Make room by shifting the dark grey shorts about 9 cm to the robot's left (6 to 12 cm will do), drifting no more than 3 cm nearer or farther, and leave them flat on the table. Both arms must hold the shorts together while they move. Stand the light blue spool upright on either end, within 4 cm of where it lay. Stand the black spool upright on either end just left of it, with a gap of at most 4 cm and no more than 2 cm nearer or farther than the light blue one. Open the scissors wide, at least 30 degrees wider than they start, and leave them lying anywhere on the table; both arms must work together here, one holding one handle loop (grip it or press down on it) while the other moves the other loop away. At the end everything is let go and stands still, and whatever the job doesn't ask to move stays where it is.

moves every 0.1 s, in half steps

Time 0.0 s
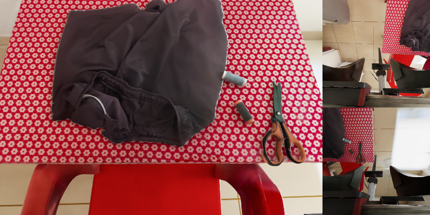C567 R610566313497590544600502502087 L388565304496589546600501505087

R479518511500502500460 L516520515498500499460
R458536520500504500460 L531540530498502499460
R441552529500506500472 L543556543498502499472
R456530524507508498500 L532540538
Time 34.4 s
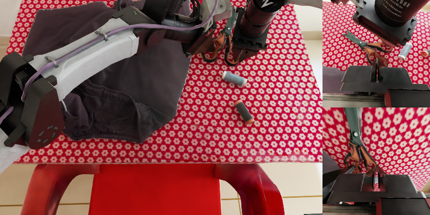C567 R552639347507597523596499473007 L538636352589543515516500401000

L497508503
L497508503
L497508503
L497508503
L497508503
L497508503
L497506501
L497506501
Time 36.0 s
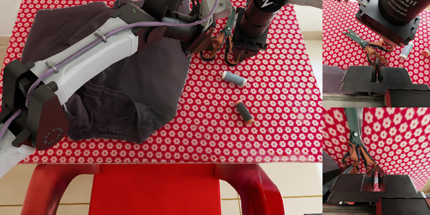C567 R552639347507597522596499473007 L536636353588545515517500402000

L493510502501512498500
L496510499499510497500
L499510497499510497500
L499508497499510497500
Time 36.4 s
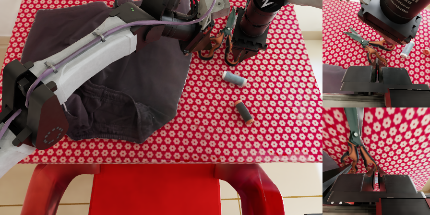C567 R552639347507597522596499473007 L536636353588545515517500401000

L499508497499510497500
L499510497499508497500
L501510498498506499500
L501510498
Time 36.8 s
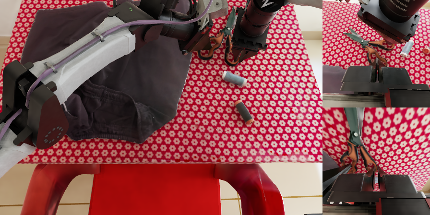C567 R552639347507597522596499473007 L535636353589544513514500401000

L501510498
L503510499
L503508499
L503510499
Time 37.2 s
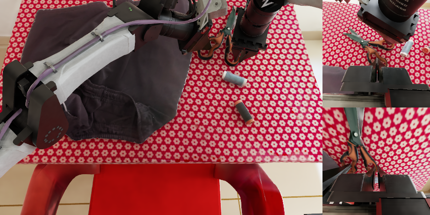C567 R552639347507597522596499473007 L535636353589543512514500401000

L503508499
R514500503500484500494 L501510498497500501500
R526500506500468500494 L501510498
R537500510500452500494 L501510498
R542500514500442500494 L501510498
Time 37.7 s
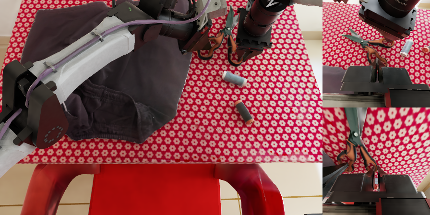C567 R555639347504597523599499486007 L535636353589543512513500401000

R532500512500456500494 L501510496
R529500514502458501494 L501510496
R526500515502460501494 L501510496
R526500515502460501494 L501510496
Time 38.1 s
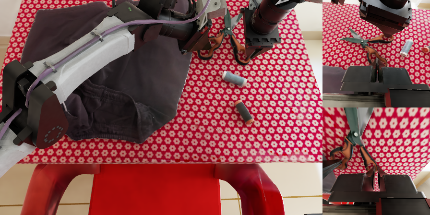C567 R559639349499597523600499505007 L535636353590543512513500401000

R519500512502470501494 L501510496
R517500511502472501494 L501510496
R516500513502474501494 L503510497
R518500516502472501494 L503510497
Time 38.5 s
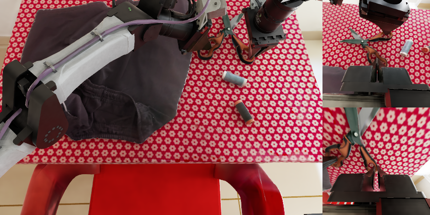C567 R561639350496597523599500517007 L535636353590543511513500401000

R518500516502470501494 L503510497
R515500517502472501494 L501508496
R510500513502480501494 L501510496
R505498510501486503494 L503508497
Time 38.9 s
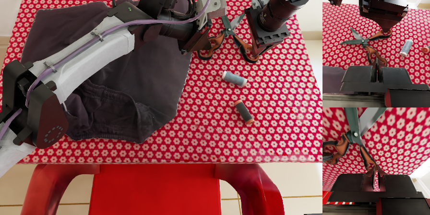C567 R564639351494597522597500526007 L535636353590543511513500401000

R500500511501492503494 L501508496
R498500510501494503494 L501510496
R496498509 L503510497
R496498509 L501510498
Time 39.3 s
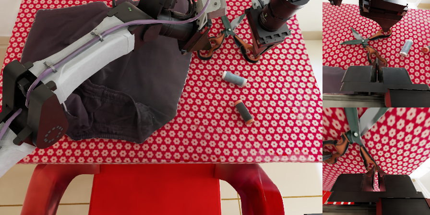C567 R564639351494597522596499528007 L535636353590543511513500401000

R498500510 L501508498
R498498510 L503508497
R497498507 L501508498
R497498507 L501510498
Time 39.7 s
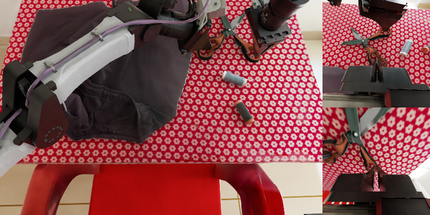C567 R565638351494597522595499530007 L535636353590543511513500401000

R495500507 L501508496
R495500507 L503510497
R496500505 L501508496
R497500503 L501510496
L501510496
L501510496
L501508498
L501508498
L501510496
L501508498
R497500501502500501515 L503508497
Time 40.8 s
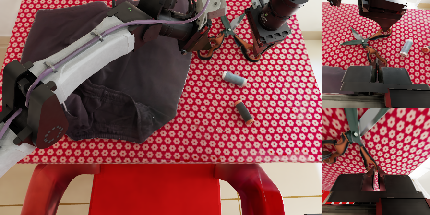C567 R564638351494597522595499530008 L535636353590543511513500401000

R497500503502500501515 L501510498
R497500501502500501512 L501508498
L501508496
R501500496 L501508496
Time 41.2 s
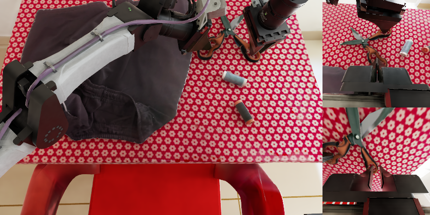C567 R564638352493597523595500530021 L535636353590543511513500401000

R504502495 L501510498
R504478495 L509470510507498494500
R504454495 L518432524517498485500
R504424495 L520392525523498481500
R503398499 L520354525526498478500
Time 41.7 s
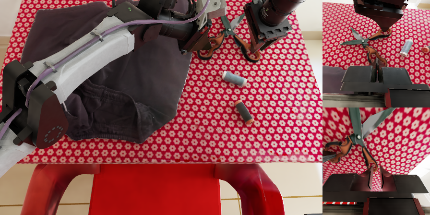C567 R563635353493597523595500530021 L535636353590543511513500401000

R504414495 L520356525526498478500
R505438487 L518358524525498480500
R508460480 L518358524525498480500
R507464483 L518360524525498480500
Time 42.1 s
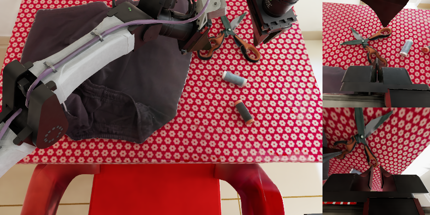C567 R563630354493597522595500530021 L535636353590543511513500401000

R504462491 L518358524525498480500
R505462493 L518360524525498480500
R503462497 L519360523523500479500
R492468488501486498500 L505348498517502485500
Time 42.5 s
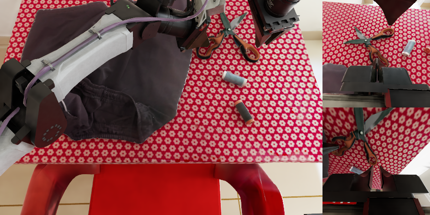C567 R564628352493598521595500530021 L534634355589543515516501401000

R490476492501486498500 L510356491515504484500
R482492480493476497500 L497356469506504491500
R483504478491476496500 L500382472508506490500
R475508471487468495525 L489402463509496495540
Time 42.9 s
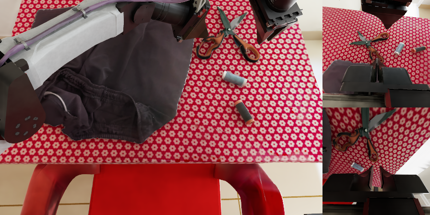C567 R563624351493598520593499537025 L530622352588545515517500401005

R473514466485464494525 L473422453507486498540
R475520466483466493516 L473430453508484501529
R474528462482462491500 L480404462514480497500
R475532460478460489500 L484394464517478496500
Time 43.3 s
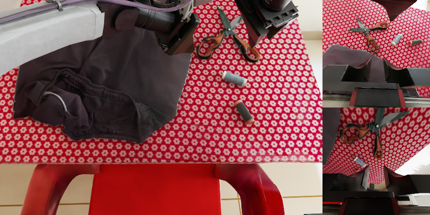C567 R559621347492598516586498550046 L519622345581555522528497404040

R478538463478464489500 L487410456514480497500
R477544461477462487500 L485416451512480498500
R478550457475462486500 L480422451509478499500
R482550459475464486500 L481430456507478498500
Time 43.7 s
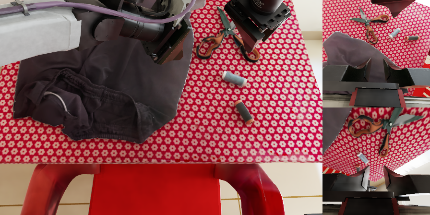C567 R554620343494599511577498564046 L511617337573561531540499408040

R481550460476462484500 L477428454506476500500
R482548459477460482500 L470428450504476501500
R485548462479464483500 L475436449502478501500
R486552460478464480500 L470440445499478502500
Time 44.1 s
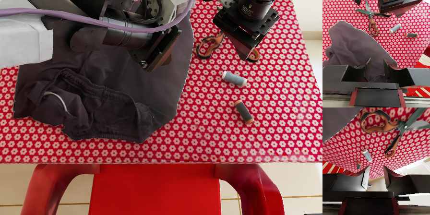C567 R550620338496600505565499576046 L504612331565564540551501414040

R489554463480464479500 L468448444497478503500
R492556467480466479500 L466456444496478505500
R500554472484474481500 L482460459497486503500
R502552477486478482500 L487462463497488501500
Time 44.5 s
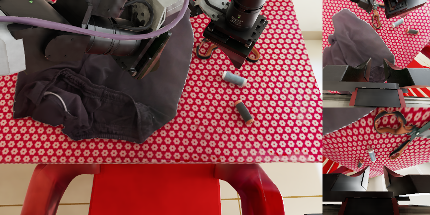C567 R547622334499600501554500584046 L497609325557569545560502420040

R505550481486480482500 L489468463498490499500
R507552481486480482500 L489468461498490499500
R505552481486480482500 L495462464499492497500
R507550483488484482500 L502460468500494496500
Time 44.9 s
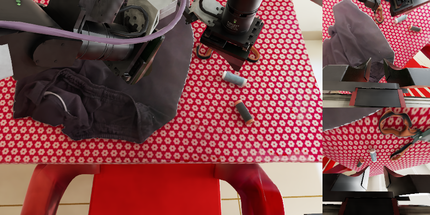C567 R546623333502600500548499588046 L493608322552572546566501424040

R507550483488486482500 L501464470
R508550484487486484500 L501468470501498498500
R508550484487486484500 L501470470501498498500
R507550483487486484500 L503468471501498496500
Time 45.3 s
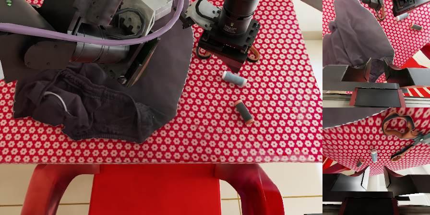C567 R545624332503600500545499589046 L491608320549573547568502427040

R508548484487488484500 L508468475
R510548485487490484500 L510468480502502494500
R511546487487492484500 L516468482503502493500
R513544490489494485500 L517470483503504493500
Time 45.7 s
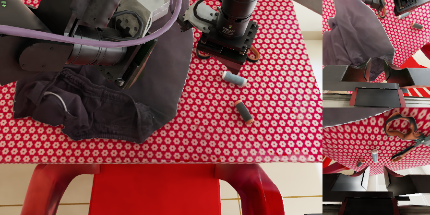C567 R545624332504600499542499591046 L489608319547574547570501428040

R513544490488494487500 L518468486505504493500
R513544488488494487500 L518468486505504493500
R511540489490496487500 L518470488505504493500
R508524490493496491500 L511478494502502494500
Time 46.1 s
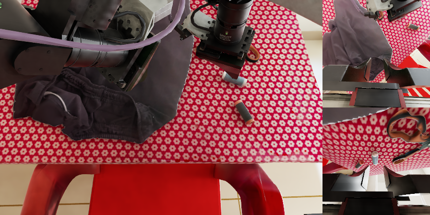C567 R546629331509599495541501591046 L491605316550573547568501427040

R505510493 L506486500
R503500497 L504494501
L503494503
L505494504
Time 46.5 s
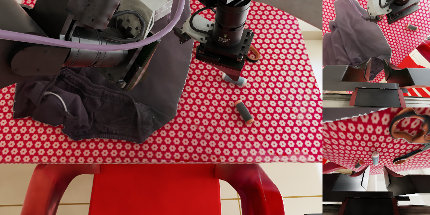C567 R546630330511599494539501592046 L491604316550572548569501427040

L503494503
L505494504
L503496503
hold
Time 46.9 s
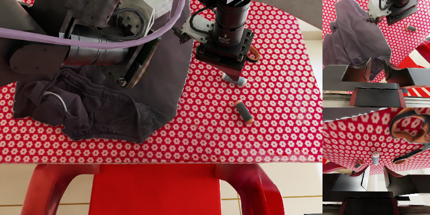C567 R546629330511599494539501592046 L492603317550572548569501427040

hold
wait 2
R501516498502502501500
R500528496
R500536496501504503500
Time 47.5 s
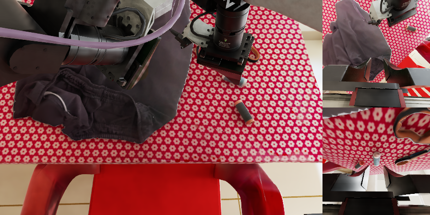C567 R547632328513599491539503592046 L492603317550572548569501427040

R492524503505504504500
R487518510508504507500
R487518510508504507500
R489522506507504505500
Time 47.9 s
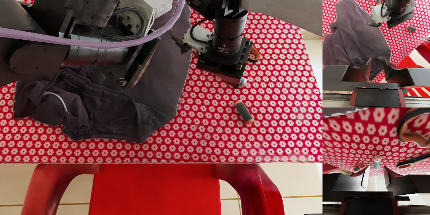C567 R548636328513599491539503592046 L492603317550572548569501427040

R488520508507504505500
R488520508507504505500
R489522506507504505500
R491520505505504504500
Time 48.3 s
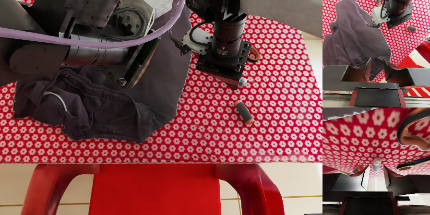C567 R547638328513599492540502592046 L492603317550572548569501427040

R489514506505504504500
R489510506505504504500
R489508506505504504500
R489508506505504504500
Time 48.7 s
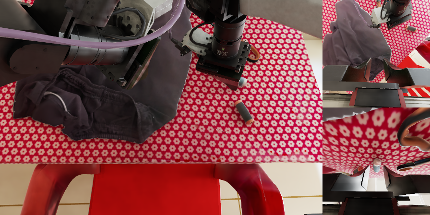C567 R547638329512599492540502592046 L492603317550572548569501427040

R489508506505504504500
R492508503505502504500
R496506500
R496502499
